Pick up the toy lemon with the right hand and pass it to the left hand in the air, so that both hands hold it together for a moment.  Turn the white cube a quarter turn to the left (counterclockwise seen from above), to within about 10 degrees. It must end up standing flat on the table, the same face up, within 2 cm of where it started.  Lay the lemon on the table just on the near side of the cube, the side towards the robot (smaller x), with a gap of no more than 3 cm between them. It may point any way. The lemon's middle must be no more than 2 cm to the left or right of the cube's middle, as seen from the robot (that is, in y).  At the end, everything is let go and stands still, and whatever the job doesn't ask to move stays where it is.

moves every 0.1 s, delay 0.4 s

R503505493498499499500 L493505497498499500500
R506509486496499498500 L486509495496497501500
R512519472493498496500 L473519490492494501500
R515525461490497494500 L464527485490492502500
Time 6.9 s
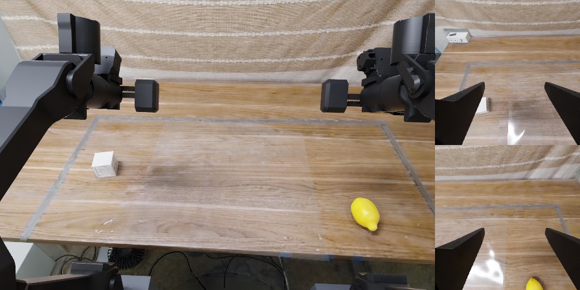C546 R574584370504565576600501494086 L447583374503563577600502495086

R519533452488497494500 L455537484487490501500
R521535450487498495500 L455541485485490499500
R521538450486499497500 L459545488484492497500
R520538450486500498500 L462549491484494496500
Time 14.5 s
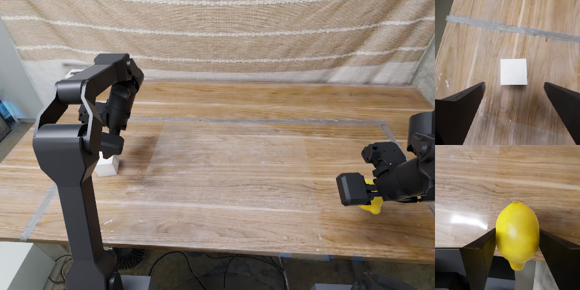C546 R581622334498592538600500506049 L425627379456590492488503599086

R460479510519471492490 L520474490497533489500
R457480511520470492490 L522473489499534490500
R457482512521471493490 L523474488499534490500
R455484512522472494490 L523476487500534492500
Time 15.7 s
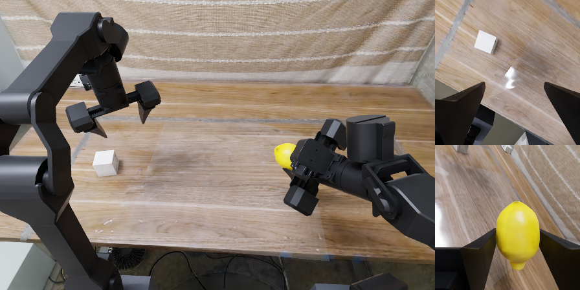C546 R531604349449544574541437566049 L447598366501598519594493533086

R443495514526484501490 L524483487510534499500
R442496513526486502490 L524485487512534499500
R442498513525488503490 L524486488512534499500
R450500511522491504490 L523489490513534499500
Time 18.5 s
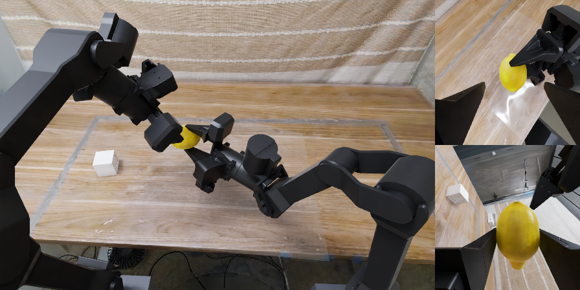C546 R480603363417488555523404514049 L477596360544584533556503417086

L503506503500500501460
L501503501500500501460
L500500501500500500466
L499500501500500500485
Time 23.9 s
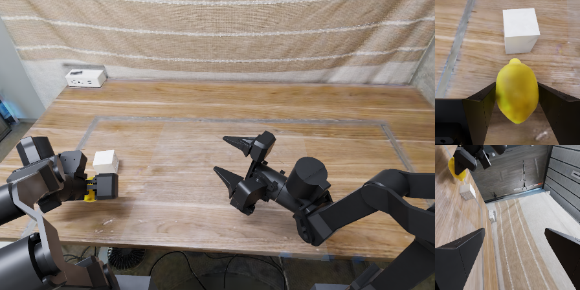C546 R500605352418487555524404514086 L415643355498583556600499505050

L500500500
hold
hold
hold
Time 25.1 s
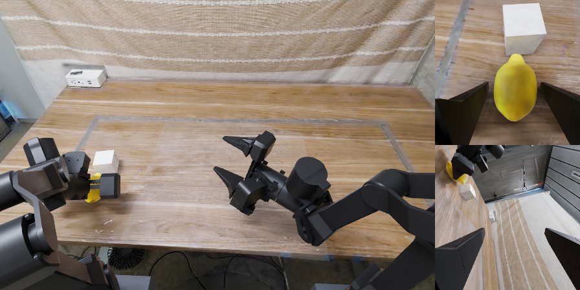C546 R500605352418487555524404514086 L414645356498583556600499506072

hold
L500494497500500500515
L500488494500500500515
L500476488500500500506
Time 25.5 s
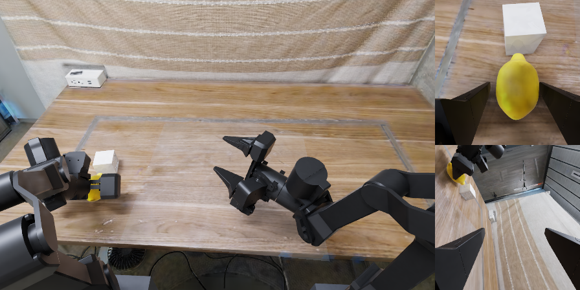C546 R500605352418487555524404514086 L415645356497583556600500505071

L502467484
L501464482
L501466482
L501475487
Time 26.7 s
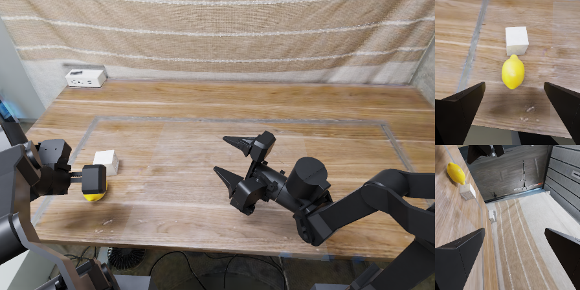C546 R500605352418487555524404514086 L415625346497583556600499506086

hold
hold
hold
hold
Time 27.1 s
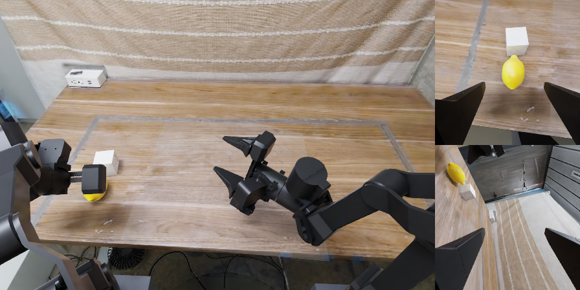C546 R500605352418487555524404514086 L415625346497583556600499506086

hold
hold
hold
hold
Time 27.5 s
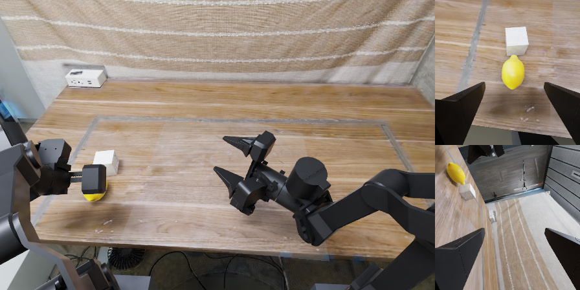C546 R500605352418487555524404514086 L415625346497583556600499506086

hold
hold
hold
hold
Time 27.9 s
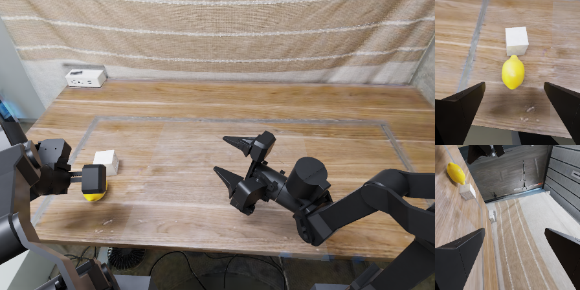C546 R500605352418487555524404514086 L415625346497583556600499506086

done
